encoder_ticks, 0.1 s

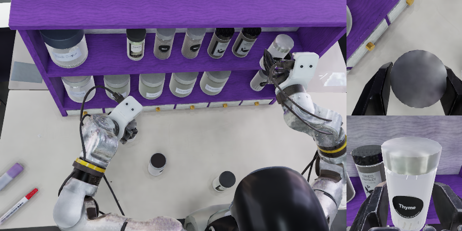R joints -56 -59 7 -22 93 49 -56, 388 -163 312, 99 0 -15, 0 -100 1, 42. L joints -40 67 -22 -9 -33 61 -50, 311 182 94, 36 -43 -83, -76 -65 1, 42. Camera 13 201 859, 38 -17 -91, -12 -98 13
1415,1378,2130,1796,3106,2604,1408,42,1592,2815,1800,1944,1674,2738,1482,42

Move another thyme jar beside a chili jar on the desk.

1412,1378,2125,1828,3084,2606,1431,0,1571,2753,1831,1841,1631,2878,1569,0
